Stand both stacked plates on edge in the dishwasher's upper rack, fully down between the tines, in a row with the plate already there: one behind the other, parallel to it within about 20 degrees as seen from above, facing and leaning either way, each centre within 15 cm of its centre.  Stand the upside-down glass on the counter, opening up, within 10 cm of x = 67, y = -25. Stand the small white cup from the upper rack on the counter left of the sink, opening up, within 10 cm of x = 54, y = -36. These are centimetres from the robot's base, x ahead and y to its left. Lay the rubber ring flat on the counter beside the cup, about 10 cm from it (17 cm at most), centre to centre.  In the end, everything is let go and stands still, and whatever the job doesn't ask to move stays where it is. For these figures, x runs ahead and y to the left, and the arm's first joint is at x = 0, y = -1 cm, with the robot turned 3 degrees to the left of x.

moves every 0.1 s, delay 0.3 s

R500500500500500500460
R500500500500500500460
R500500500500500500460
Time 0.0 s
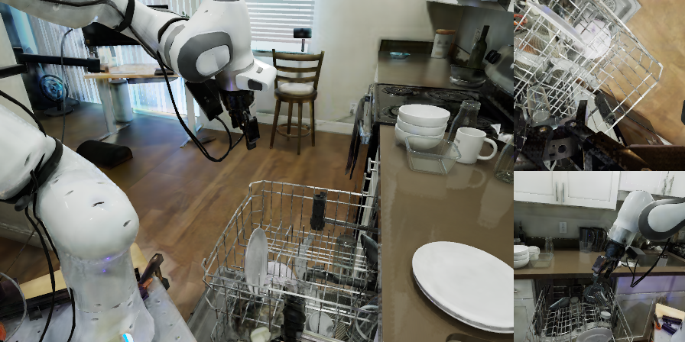C528 R489585449509594533457474587089e403497343

R500500500500500500460
R500500500500500500460
R500500500500500500461
R500500500500500500470
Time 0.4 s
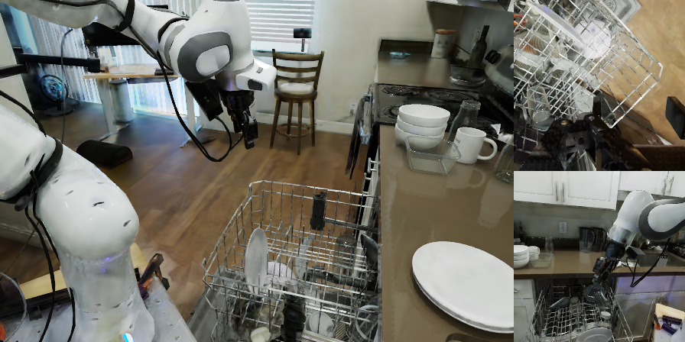C528 R489585449509594533457474587060e403497343

R500500500500500500481
R500500500500500500491
hold
hold
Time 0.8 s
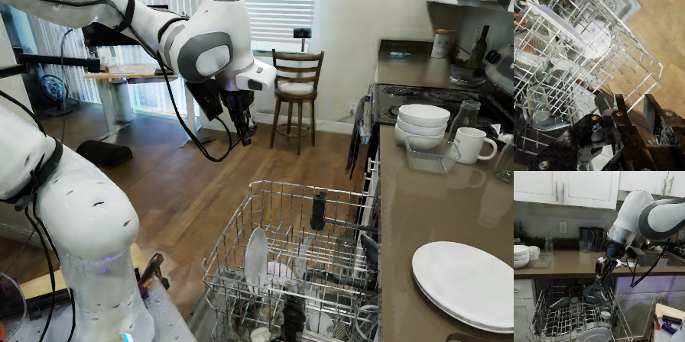C528 R489585449509594533457474587020e403497343

R502500499e500500501
R507502496497500498500e502499504
R515505491494500497500e504497509
R526509485491500494500e507495514
R538512479487501493500e511493521
R548513475484501491500e516491527
R556514472482500490500e521489532
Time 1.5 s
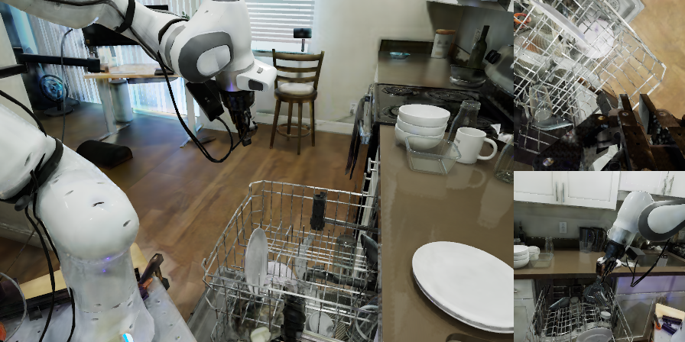C528 R490586447511595531456477587015e403497344

R562515469480500489500e526489536
R567515465478499489500e531489538
R571515462476498488500e536490539
R574515459475497488500e541491538
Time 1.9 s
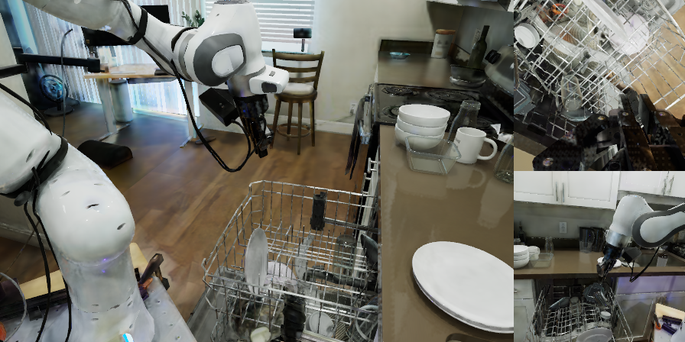C528 R502590438519597516454495589015e406495349

R576515457475497489500e545493536
R576515456476496489500e548495534
R576515455476495490500e551498530
R575514455477494491500e552500526
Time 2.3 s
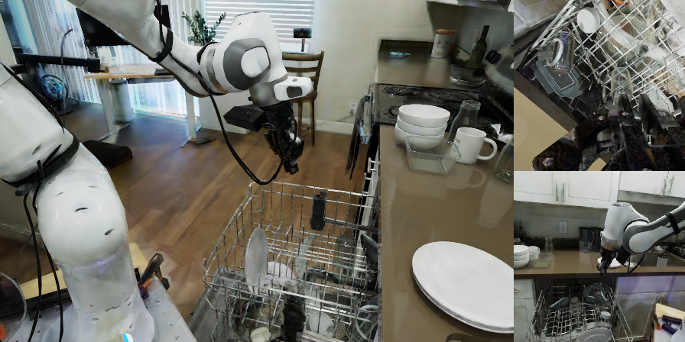C528 R521595424531595492453522585015e414493358

R572514457478493492500e553502522
R569514459480493492500e553505518
R565514461481493493500e552506514
R561514463483493494500e549508510
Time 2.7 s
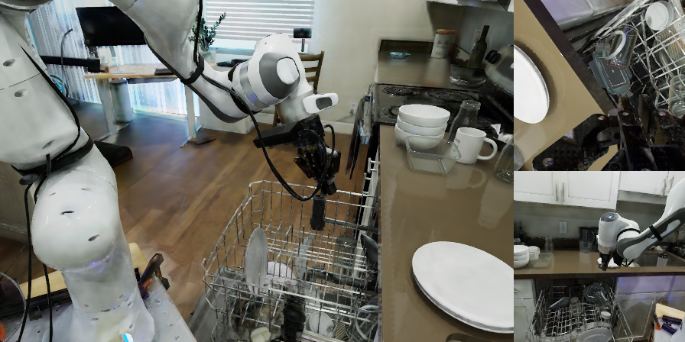C528 R541600408541586471452548574015e427492365

R556513466485493495500e546509507
R551512468487493495500e541509504
R545510472489494496500e536509502
R538508477491495496500e531508500
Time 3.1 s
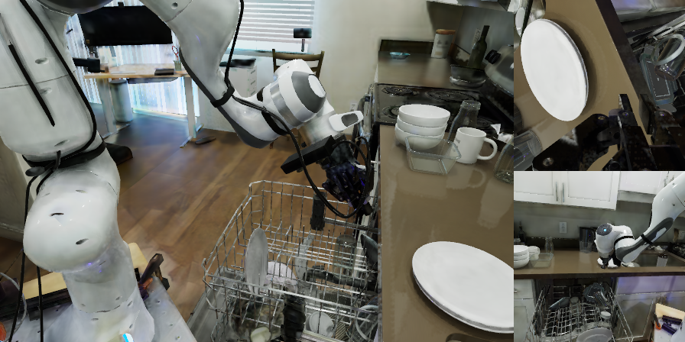C528 R557605394549576457450564558015e439493368

R531506484494495497500e525507498
R523503492496496498500e518505498
R516500498498498498500e511503499
R512498501
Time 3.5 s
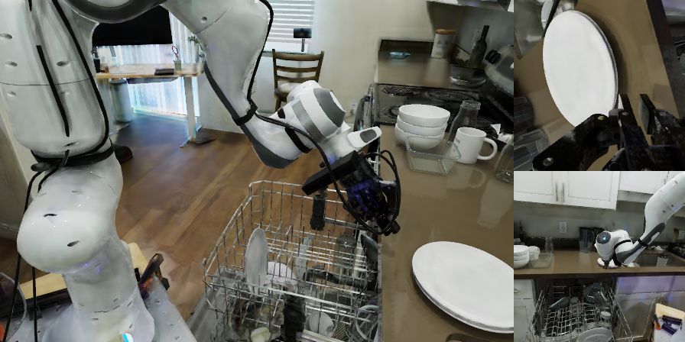C528 R568608385554569451449572547015e449495369

R509497503
R508496502
R507497502
R507497502
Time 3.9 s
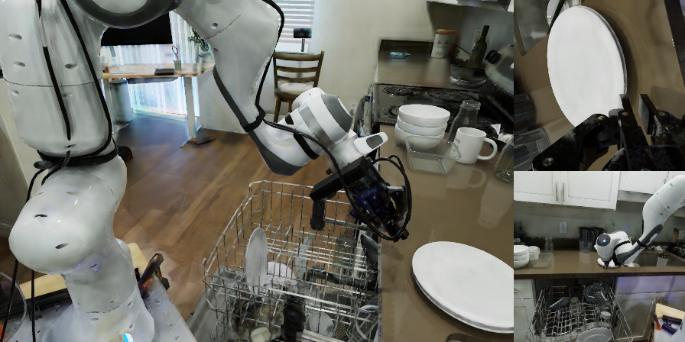C528 R571610383555568451449574544015e452496369

R506498501
R504499500
R502499499
hold
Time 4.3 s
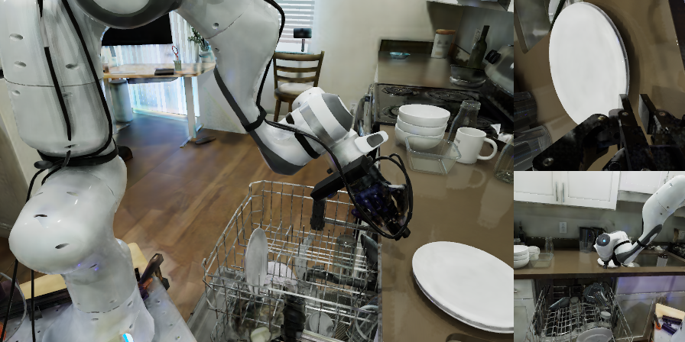C528 R572609383556567451449574544015e452496369

hold
hold
hold
R502504496
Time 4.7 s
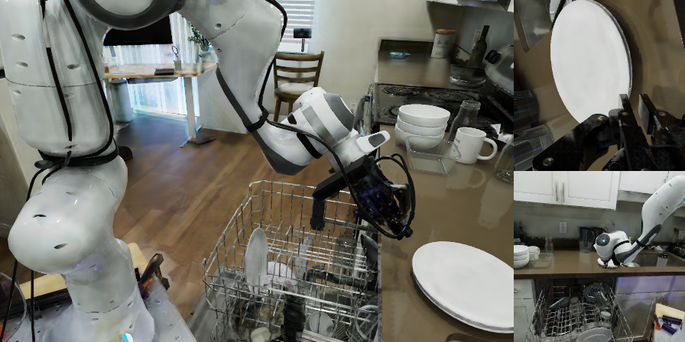C528 R573609383556567451450574544015e453497369

R504507493
R508512490
R510515489
R510514491
R509513493
R509511494
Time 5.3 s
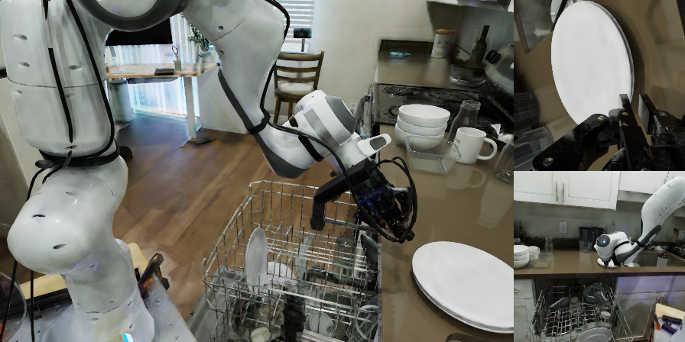C528 R574610382556566450450575543015e454497368

R508510495
R507509496
R507509497
R507509497
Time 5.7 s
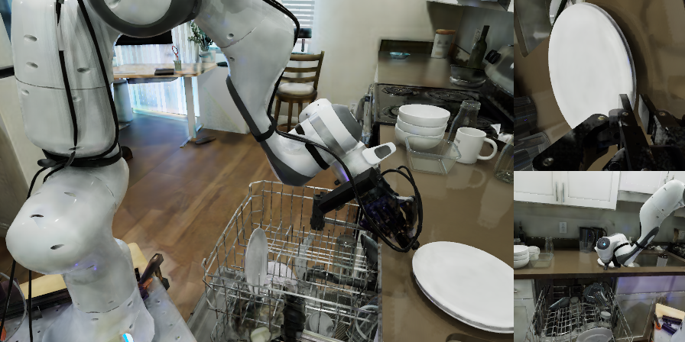C528 R576614379556566449450575543015e458498368

R507508498
R505507499503499501500
R504505500503498501500
R503503501503498501500
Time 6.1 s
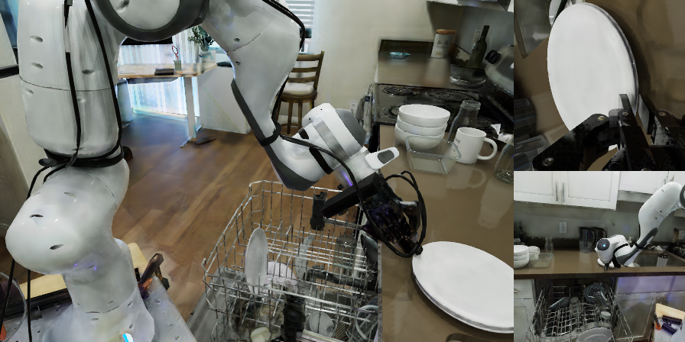C528 R577616377556565449450576543015e460499368

R502502501
R502502502
R501502502
R501502501
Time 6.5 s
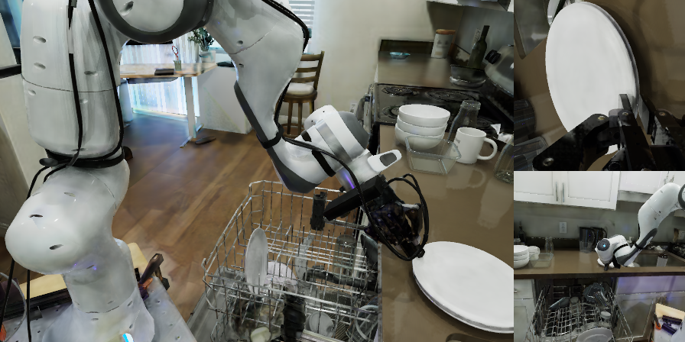C528 R578616377556566449450575543015e461500368

hold
R500500501500499500484
R499500501499499500484
R499499501499500500487
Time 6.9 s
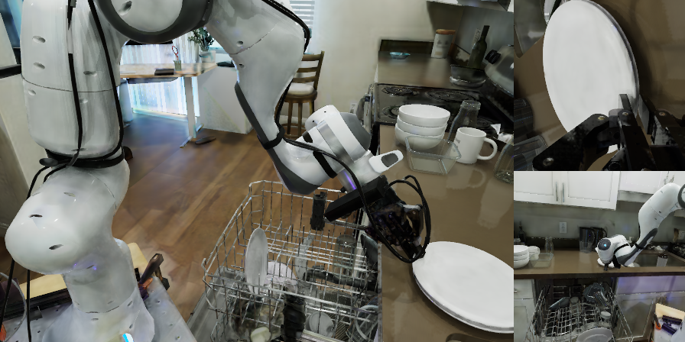C528 R579617377556567451450574545015e461500367

R497502501499500501494
R497502501499500501494
R497502501499500501494
R497501500
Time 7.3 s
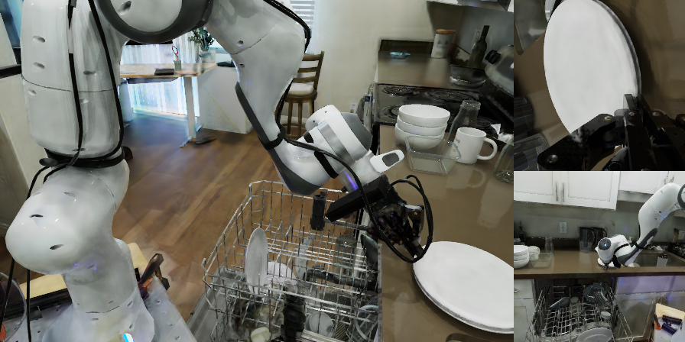C528 R579616377557567452450574544006e461500367

R497501500
R497501500
R497501499
R497501499
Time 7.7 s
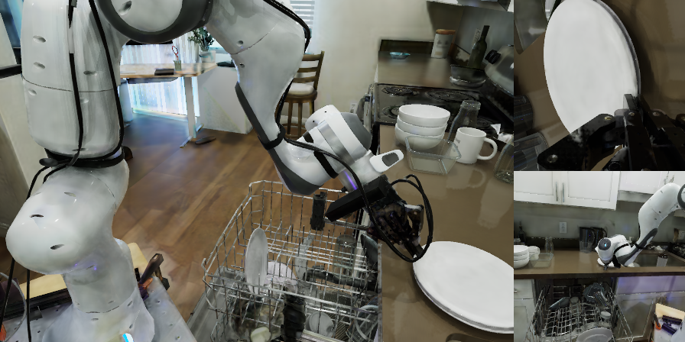C528 R579617377557567452449574543006e461500367

R498492498501501501494
R500483497502501502494
R502465495504501504494
R506448493505501505494
R512437489508500507494
R516431486510499508494
R519434484514499511495
R521438482516498514495
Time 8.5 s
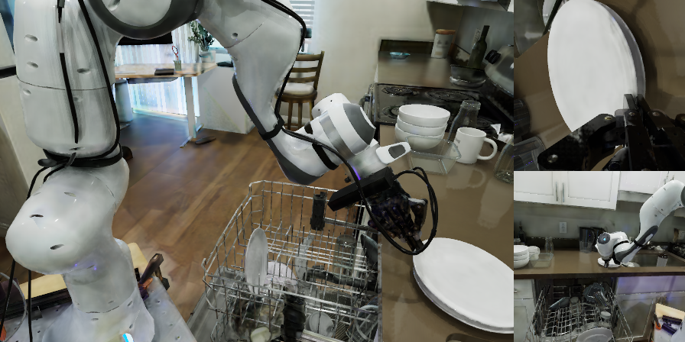C528 R579611377551572453445570547006e458498367

R517442486515498514495
R511444490513498513495
R492446504509498510495
R476446517506497508496
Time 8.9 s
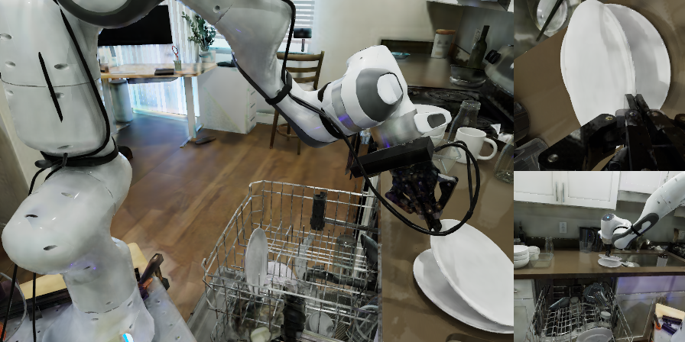C528 R582596374539585464437553556005e452496365

R465452524503497505496
R459457527502497503496
R458464526501497501496
R468473514
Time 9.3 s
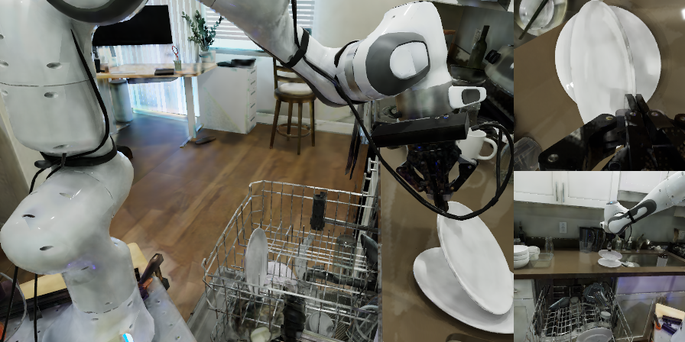C528 R580585376528593475430538560004e449495365

R467480512500498500496
R465485512500498501496
R461487517501498502496
R468486513
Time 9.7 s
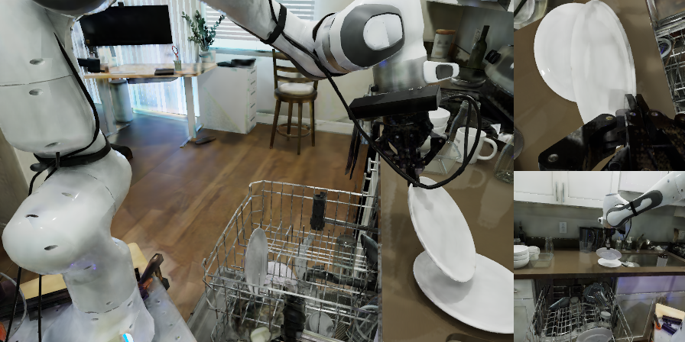C528 R570579386525594478426533559004e440493366

R467484515501498500496
R465484515501498500496
R460485519501498501496
R468485513
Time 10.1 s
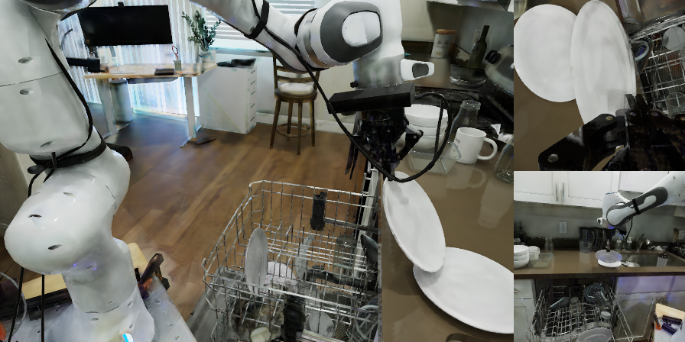C528 R560580392522596480424529558004e435492367

R467485514500498500496
R466485515501498500496
R462486519502498500496
R469486514
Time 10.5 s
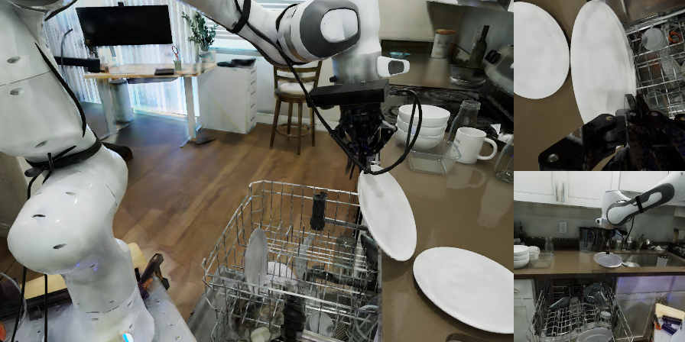C528 R551580399519597483421525556004e429492367

R468485514501498500496
R466486515
R462486518501499501496
R470486514
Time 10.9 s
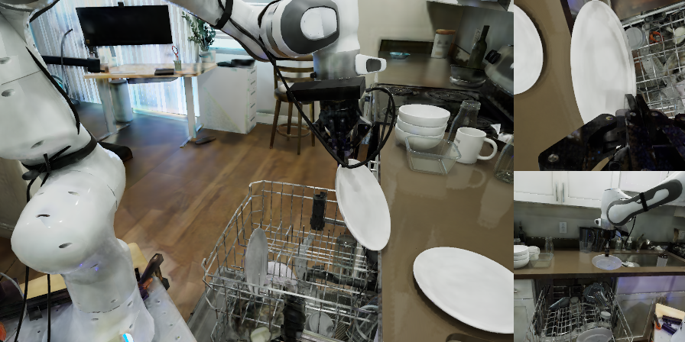C528 R541580407516598486419521555004e423492367

R469486514501500500496
R468487515501500499496
R464488519502500500496
R471488514
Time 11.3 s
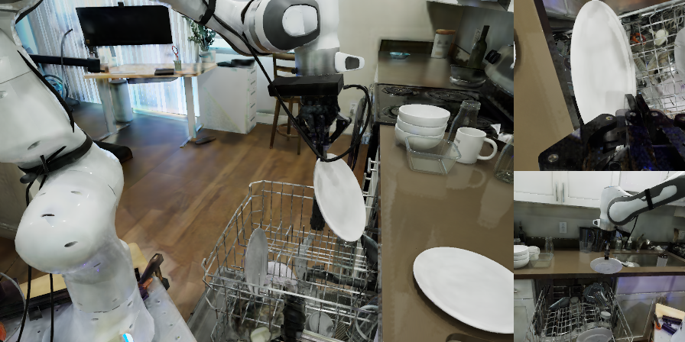C528 R531580414513598488417517552004e418492366

R470488515501501499496
R468489516501501500496
R464490520502501501496
R473489514
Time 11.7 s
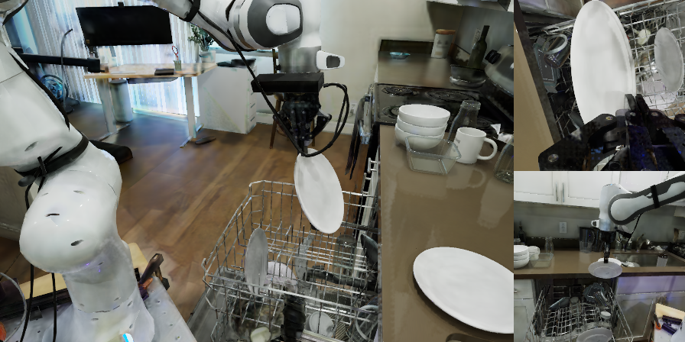C528 R522580421510599490414513550004e414493365

R472493514502501500496
R471496515502500501496
R467500517503499502496
R465505519504498503496
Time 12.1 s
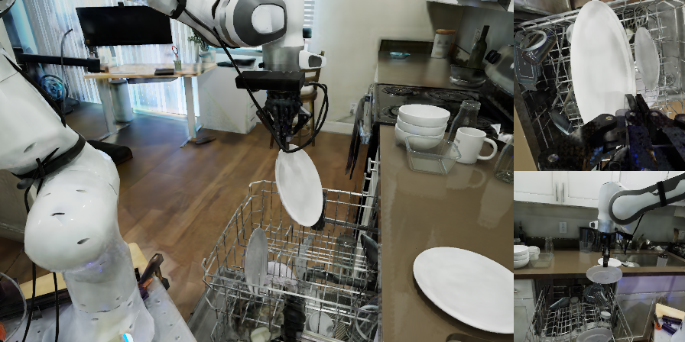C528 R512581428506600492413509548004e411493364

R464509518504498504496
R466511517504498504496
R470515516505497505496
R473518516506496505496
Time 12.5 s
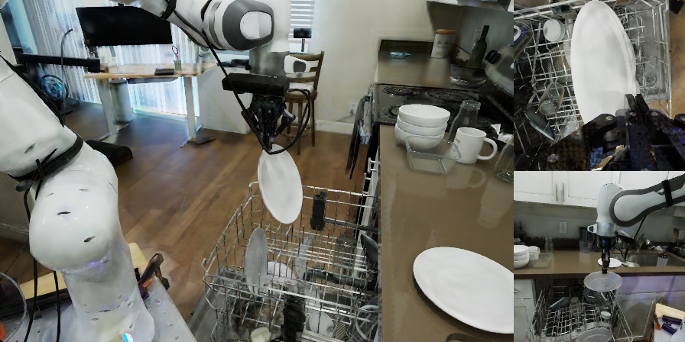C528 R501585434500600496411502545004e410493363

R475522517507495505496
R486515513506496503496
R488517514506496503496
R490516514506496503496
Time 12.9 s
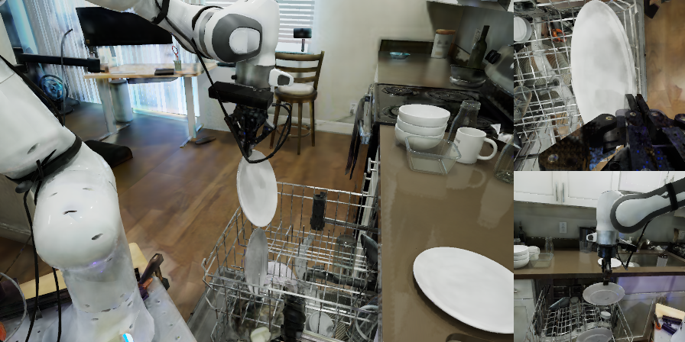C528 R489592440491600499409492541004e410493362

R490516514506496504496
R493513512506497503496
R495510511505498502496
R498507510505498501496
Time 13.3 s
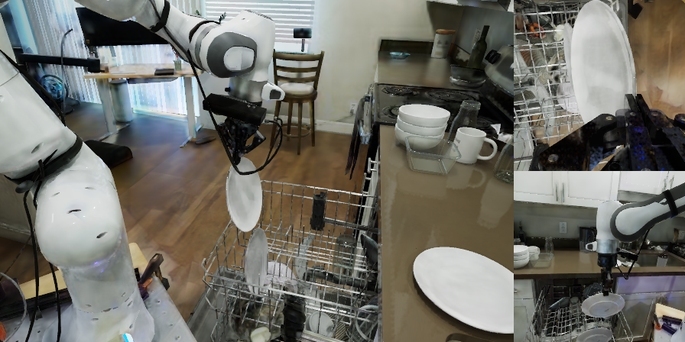C528 R482599443484599503408484536004e412493362

R499505509504499501496
R501503508504499500496
R502502508504499500496
R504500507504500499496
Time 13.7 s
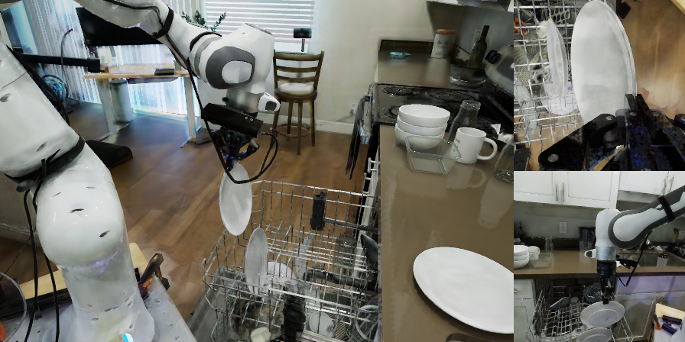C528 R478604445479598505408478532004e414493363

R504500507504500499496
R504500507504500499496
R504499506503500499496
R505497505503500499496
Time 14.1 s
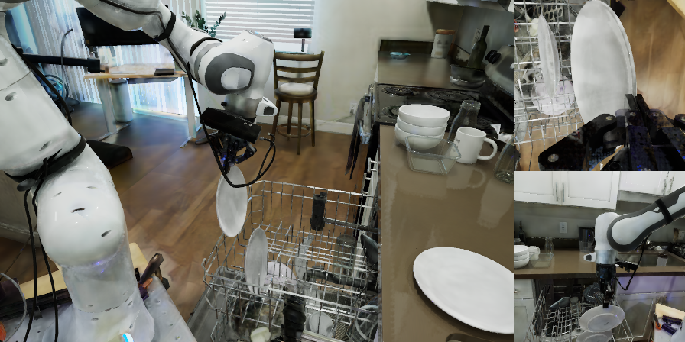C528 R476607447476597506408475530004e416493364

R507495505503501498496
R508494504503501498496
R509494504503501498496
R509494503503501498496
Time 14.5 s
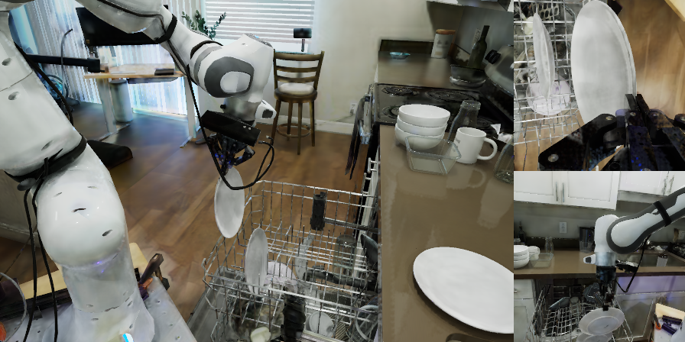C528 R475608447475596507408474529004e417492364

R507494503502501498496
R505495502
R502495501
R501495501
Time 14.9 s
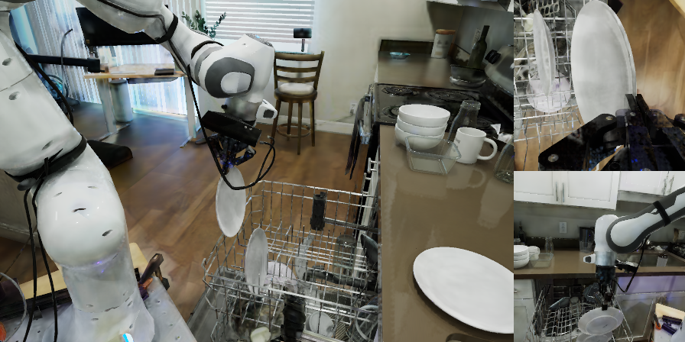C528 R476608448475596509408474529004e417492364

R501496500
R500497500
hold
hold
